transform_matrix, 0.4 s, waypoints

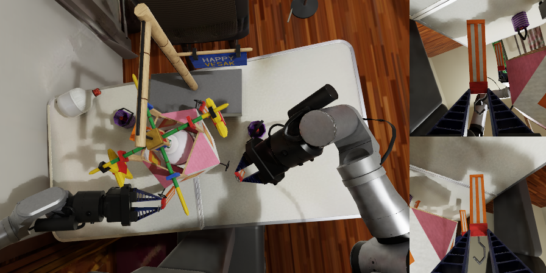R 258 -173 213, -33 60 -73, -82 -56 -10, 29. L 170 72 201, 4 -93 -36, 96 -7 29, 29. Camera 284 -201 903, 11 19 -98, 0 -98 -19
right matrix: 0.471 -0.819 -0.327 0.258 -0.563 -0.565 0.604 -0.173 -0.679 -0.100 -0.727 0.213; gripper: 0.029
left matrix: 0.292 0.956 0.042 0.170 0.358 -0.069 -0.931 0.072 -0.887 0.287 -0.362 0.201; gripper: 0.029

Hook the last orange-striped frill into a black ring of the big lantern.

right matrix: 0.340 -0.872 -0.353 0.264 -0.569 -0.489 0.661 -0.159 -0.749 -0.024 -0.662 0.225; gripper: 0.000
left matrix: 0.063 0.998 0.030 0.174 0.347 0.006 -0.938 0.054 -0.936 0.069 -0.346 0.217; gripper: 0.000
